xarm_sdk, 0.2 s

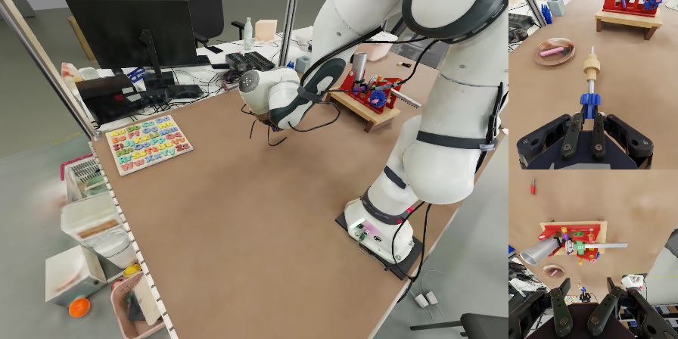R 322 -116 382, 6 50 -87, -99 11 -1, 78. L 498 517 92, 12 -58 -80, -98 -22 2, 20. Camera 4 1086 669, 47 -45 -76, -62 -78 7
right.set_servo_cartesian([321.8, -116.4, 381.7, -179.4, 30.1, -95.7])
right.set_gripper_position(754)
left.set_servo_cartesian([498.3, 516.6, 92.0, 178.8, -36.6, -76.7])
left.set_gripper_position(198)

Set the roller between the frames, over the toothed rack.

right.set_servo_cartesian([321.9, -116.4, 381.8, -179.4, 30.2, -95.9])
right.set_gripper_position(753)
left.set_servo_cartesian([497.5, 513.6, 95.8, 179.9, -36.9, -78.0])
left.set_gripper_position(1)
